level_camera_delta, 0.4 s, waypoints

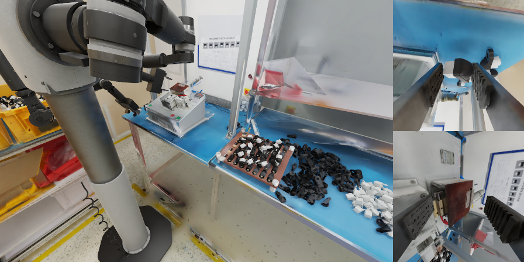R -185 363 1060, 56 47 68, 30 -88 37, 69. L -435 565 1061, 31 85 43, -85 4 53, 37. Camera 629, 0 57 82, 100 0 0

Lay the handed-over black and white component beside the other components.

R515509518499500501501 L507523505499500497463
